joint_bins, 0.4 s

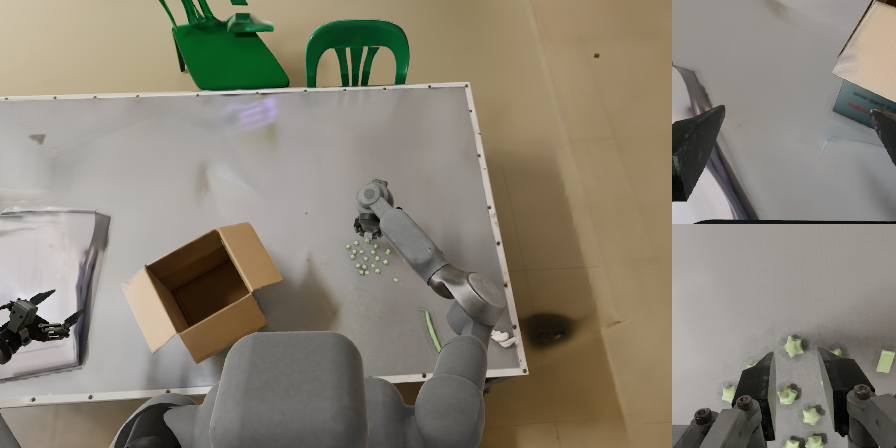R joints -11 67 -33 61 126 -41 70, 567 -155 38, 9 -2 -100, -22 -97 0, 29. L joints 102 -45 -87 -86 -24 10 74, 305 582 274, 71 -38 -59, -49 -87 -3, 88. Camera -1 -36 1453, 39 -1 -92, 0 -100 1

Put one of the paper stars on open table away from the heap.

140 125 99 124 141 140 114 82 128 128 128 128 128 128 128 255
